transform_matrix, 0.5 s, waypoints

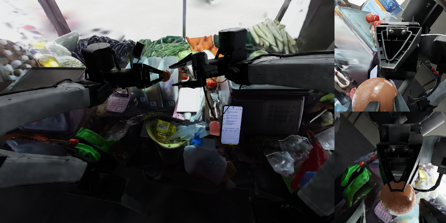R 300 60 367, -24 97 -10, 69 24 69, 53. L 295 96 370, 31 -95 -9, -64 -28 71, 11. Camera -77 3 651, 62 16 -77, 16 -98 -7
right matrix: -0.688 0.685 -0.241 0.300 -0.098 0.242 0.965 0.060 0.720 0.687 -0.099 0.367; gripper: 0.053
left matrix: 0.702 -0.644 0.306 0.295 0.158 -0.278 -0.947 0.096 0.695 0.713 -0.094 0.370; gripper: 0.011

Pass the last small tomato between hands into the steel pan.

right matrix: -0.690 0.690 -0.219 0.299 -0.084 0.224 0.971 0.082 0.719 0.688 -0.097 0.368; gripper: 0.044
left matrix: 0.701 -0.642 0.310 0.295 0.159 -0.283 -0.946 0.097 0.695 0.713 -0.097 0.370; gripper: 0.010
